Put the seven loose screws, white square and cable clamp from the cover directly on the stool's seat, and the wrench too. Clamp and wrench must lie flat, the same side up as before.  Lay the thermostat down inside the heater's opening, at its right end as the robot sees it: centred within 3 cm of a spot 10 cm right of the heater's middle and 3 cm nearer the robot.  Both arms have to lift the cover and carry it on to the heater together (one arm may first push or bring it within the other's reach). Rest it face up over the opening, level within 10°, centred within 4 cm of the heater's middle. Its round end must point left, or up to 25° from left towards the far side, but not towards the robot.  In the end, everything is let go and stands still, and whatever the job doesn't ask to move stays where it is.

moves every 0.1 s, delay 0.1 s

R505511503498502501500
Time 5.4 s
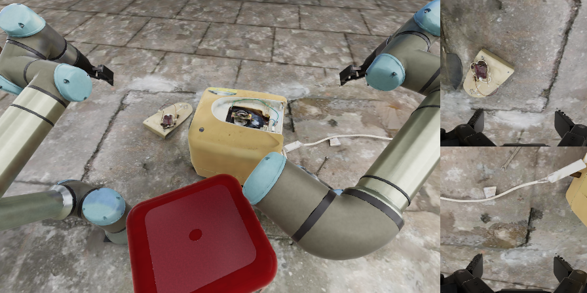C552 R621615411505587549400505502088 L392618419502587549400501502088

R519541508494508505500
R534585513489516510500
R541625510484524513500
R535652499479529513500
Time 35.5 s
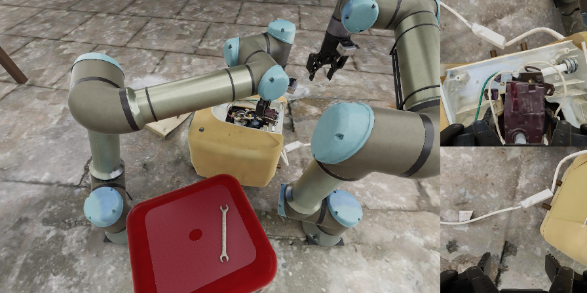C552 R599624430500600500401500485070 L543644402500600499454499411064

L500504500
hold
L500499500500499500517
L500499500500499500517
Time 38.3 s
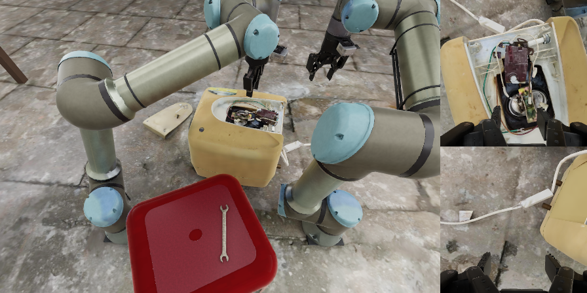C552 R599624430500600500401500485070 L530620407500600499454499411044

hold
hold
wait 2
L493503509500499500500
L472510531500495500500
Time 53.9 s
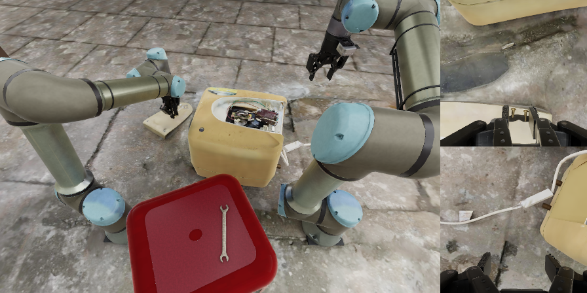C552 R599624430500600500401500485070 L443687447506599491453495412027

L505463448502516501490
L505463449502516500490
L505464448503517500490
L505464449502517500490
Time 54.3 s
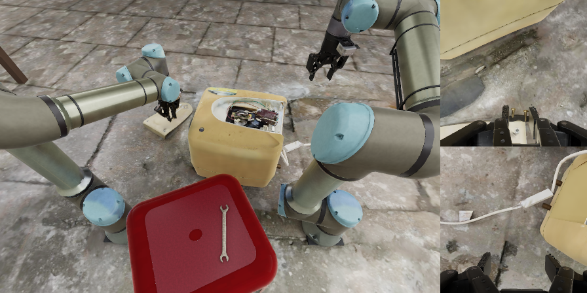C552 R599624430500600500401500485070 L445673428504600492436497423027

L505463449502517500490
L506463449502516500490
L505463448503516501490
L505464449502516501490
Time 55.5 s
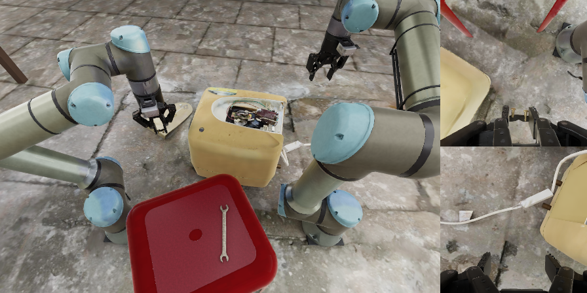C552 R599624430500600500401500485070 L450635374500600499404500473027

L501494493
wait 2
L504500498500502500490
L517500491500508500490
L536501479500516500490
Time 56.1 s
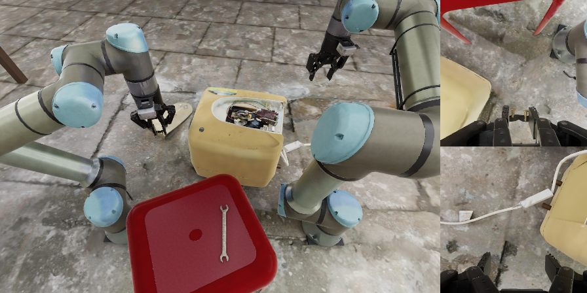C552 R599624430500600500401500485070 L451632370500600500402500479027

L554501466500525500490
L563502451500531500490
L567503438500535500490
L564504425500536500490
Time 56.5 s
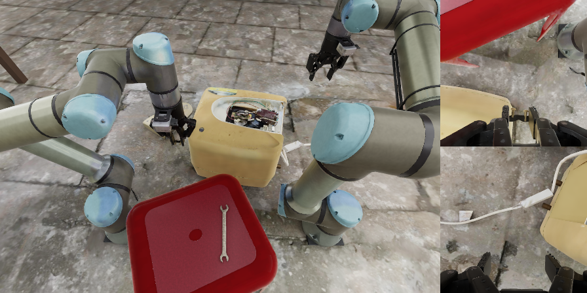C552 R599624430500600500401500485070 L470633357500600500401500510027

L557505418500536500490
L545506415500534500490
L533506421500530500490
L522505435500523500490
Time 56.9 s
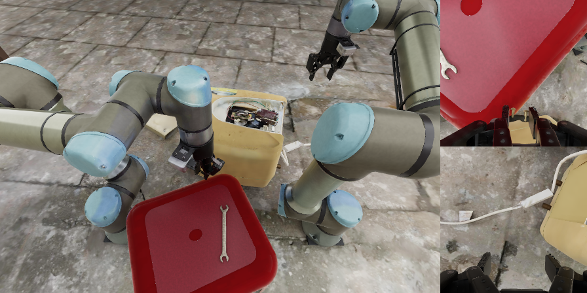C552 R599624430500600500401500485070 L489635328500600500414500552027

L512503458500514500490
L505501481500506500490
L501500495
hold
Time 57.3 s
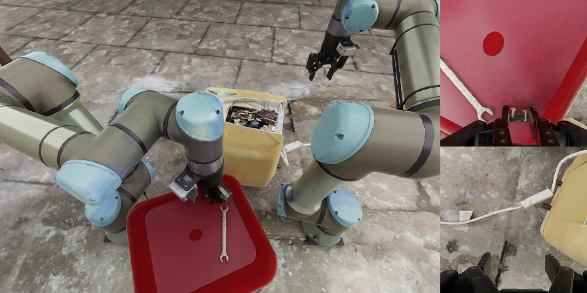C552 R599624430500600500401500485070 L493636314500600500424500565027

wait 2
L500502500
L500505500
L500507500
L500507500
L500505500
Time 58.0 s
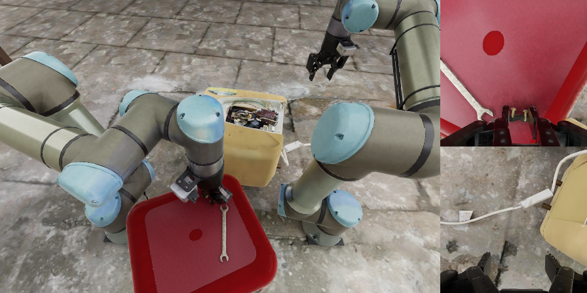C552 R599624430500600500401500485070 L494637314500600500424500565027

L499504500
L499502500
hold
L500501500500500500514
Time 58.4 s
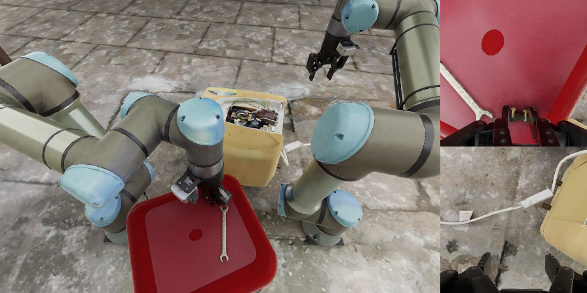C552 R599624430500600500401500485070 L494639314500600500424500565027

L500501500500500500511
L500501500500500500511
L499500500500500500506
hold
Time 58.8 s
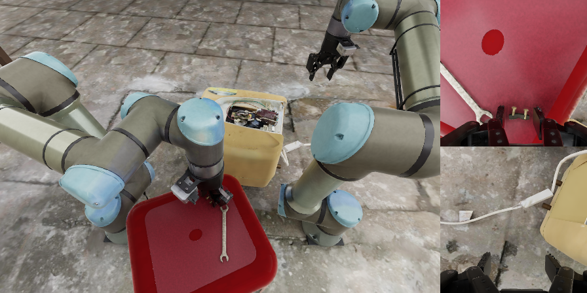C552 R599624430500600500401500485070 L494639314500600500424500565038

hold
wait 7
L500494500
L500488500
L501476500500500500474
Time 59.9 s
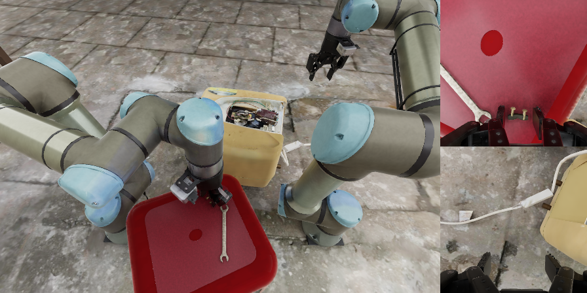C552 R599624430500600500401500485070 L493638314500600500424500565038

L501469500500500500474
L501476500500500500475
L501489500500500500490
hold
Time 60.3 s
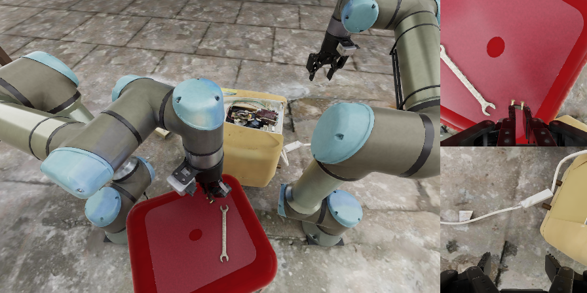C552 R599624430500600500401500485070 L493629314500600500424500565012

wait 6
L500500504
L500500517
L498500535500499500500
L495500553500497500500
L489500567500496500500
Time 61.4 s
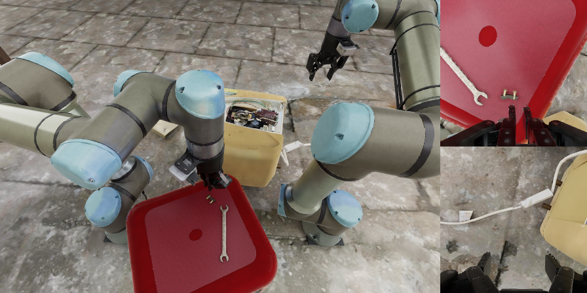C552 R599624430500600500401500485070 L493629322500600500424500565012

L482500578500495500500
L473500584500495500500
L463500585500495500500
L454500583500495500500
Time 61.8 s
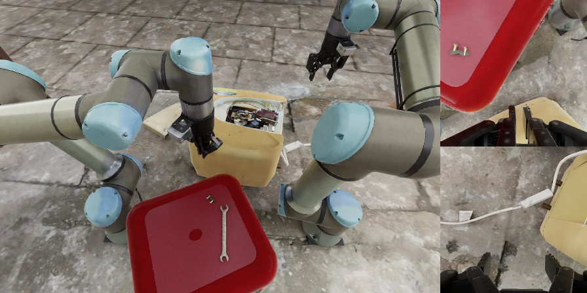C552 R599624430500600500401500485070 L487629350500600500420500560012

L447500577500495500500
L443501569500495500500
L441501559500496500500
L444501548500496500500
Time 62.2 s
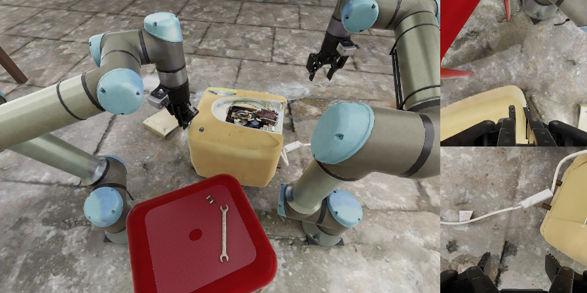C552 R599624430500600500401500485070 L468629378500600500417500555012

L450500536500497500500
L461500525500497500500
L475500514
L489501506
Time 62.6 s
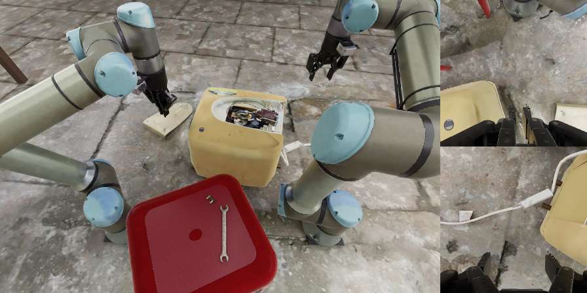C552 R599624430500600500401500485070 L451628391500600500414500552012

L497501501
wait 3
L502503504
L509510516
L517520535500499500500
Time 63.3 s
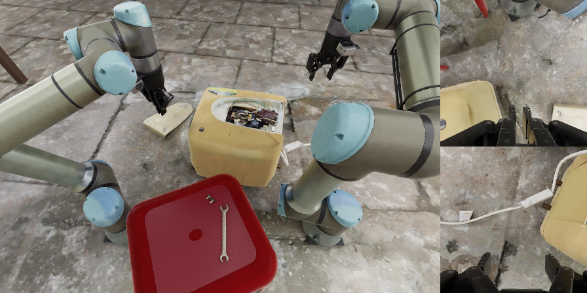C552 R599624430500600500401500485070 L450629392500600500414500551012

L523533555500498500500
L524545571500497499500
L519558585501497499500
L510570594501497499500
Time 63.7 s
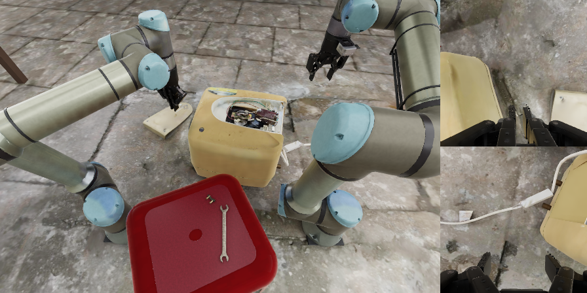C552 R599624430500600500401500485070 L458642413501600500413501549012

L497582598501497500500
L483590596501497500500
L471593589502497499500
L461593578502497499500
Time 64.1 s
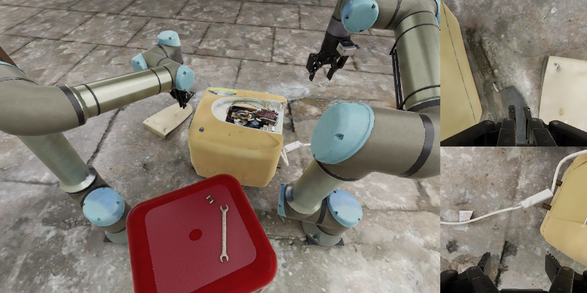C552 R599624430500600500401500485070 L456672447502600502411501546012

L457588564
L458577549500498500500
L464560535
L476537521
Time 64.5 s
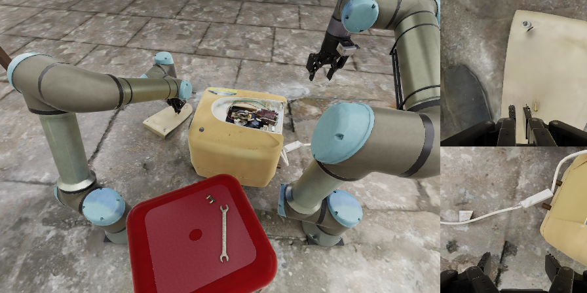C552 R599624430500600500401500485070 L442702470502600503410501543012

L490516509
L498503503
hold
hold
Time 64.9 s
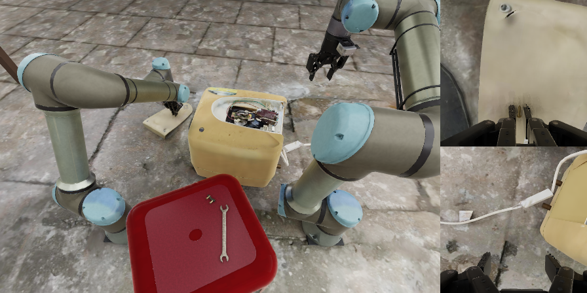C552 R599624430500600500401500485070 L437709473502600503410501543012

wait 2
L500501501501498500500
L499501501502497501500
L499502501501497501500
hold
L501500500
L500501499
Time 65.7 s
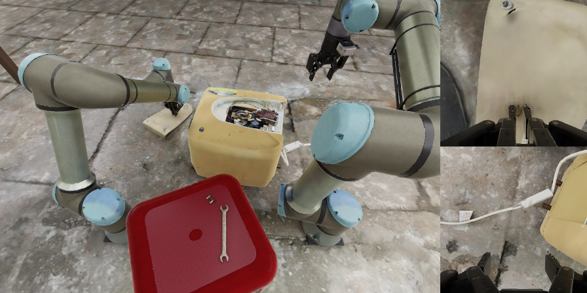C552 R599624430500600500401500485070 L437709474501600504409499540012

L500502499
L500502499
L500502500
L500502500
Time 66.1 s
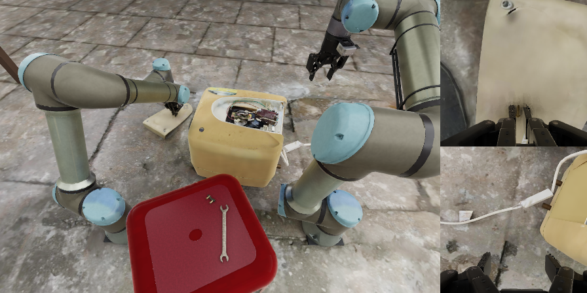C552 R599624430500600500401500485070 L437709474501600505408499540012

L500502500
L500502500
L500502500
L500502499
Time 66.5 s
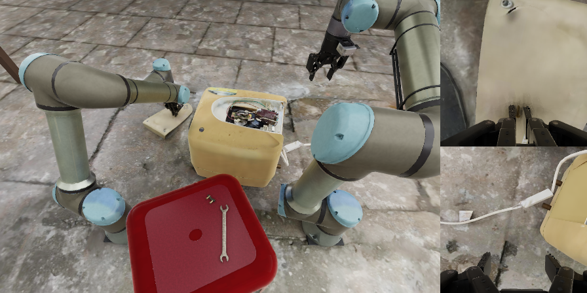C552 R599624430500600500401500485070 L437710474501600505408499540012

L500502499
L500502500
L500502500
hold
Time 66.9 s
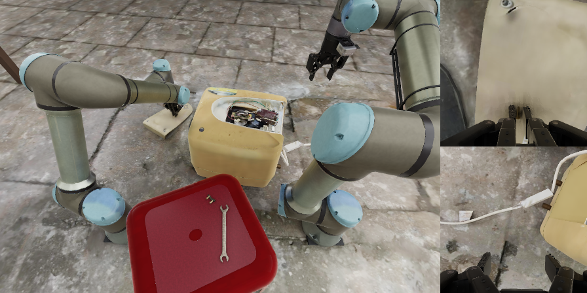C552 R599624430500600500401500485070 L437710474501600504408499540012

L500501500
L500501500
L500502500
L500502500
L500502500
L500502500
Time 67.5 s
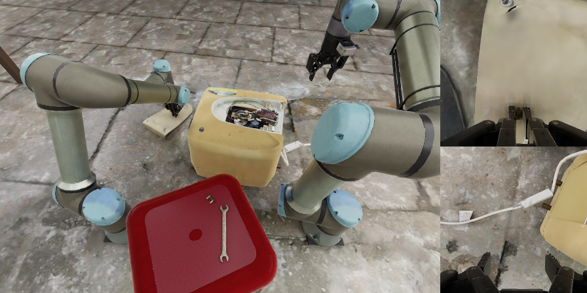C552 R599624430500600500401500485070 L437711474501600504408499540012

hold
L500502500
L500500500
hold
L500499499
hold
L500499499500500500488
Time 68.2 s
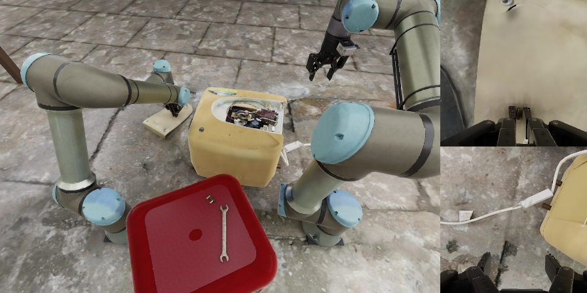C552 R599624430500600500401500485070 L437711474501600505408499540012

L500499500500500500488
L499499500500500500489
L500499500500500500495
L500499500500500500495
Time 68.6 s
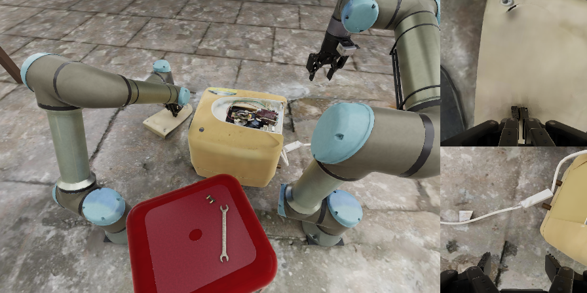C552 R599624430500600500401500485070 L437711474501600504408500540005

L500499500500500500495
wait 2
L500487499
L501475498
L503461483500503500495
L505456468500507500495
L507456453500510500495
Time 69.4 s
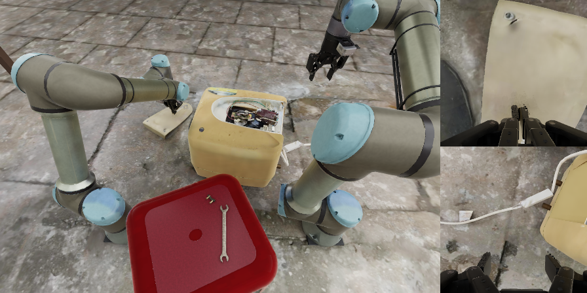C552 R599624430500600500401500485070 L437702470501600504409500542005

L507461448500511500495
L508464445499511501495
L507464445499511501495
L508463446499510501495
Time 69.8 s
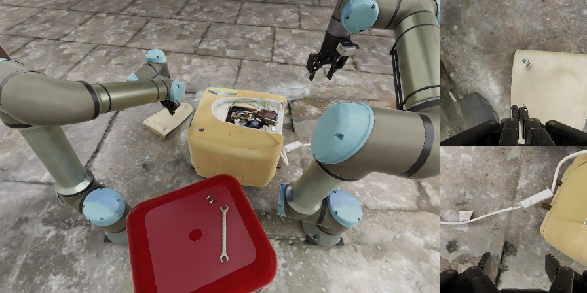C552 R599624430500600500401500485070 L440687452501600503416499554005

L507464446500510500495
L508463445500511500495
L507464445499511500495
L508464445499511501495
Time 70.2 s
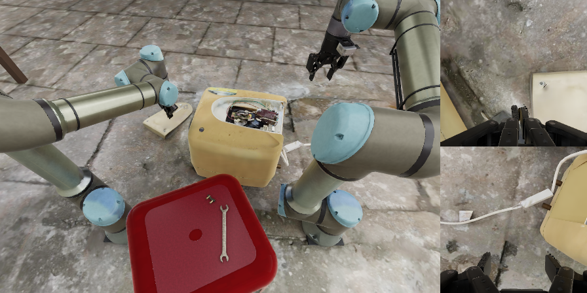C552 R599624430500600500401500485070 L442674432501600503424499564005

L507464446499511501495
L507464446500511501495
L507464446499511500495
L508465445499510500495
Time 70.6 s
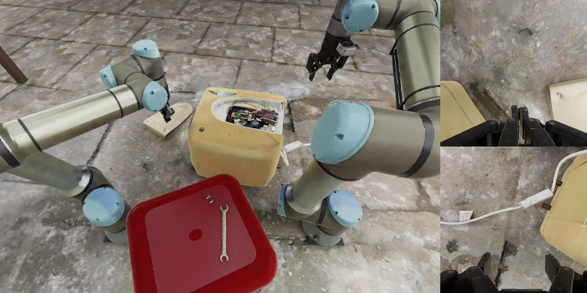C552 R599624430500600500401500485070 L445660412501600502433499574005

L508464446499511500495
L508462446500511500495
L508462446500511500495
L508463446500510500495
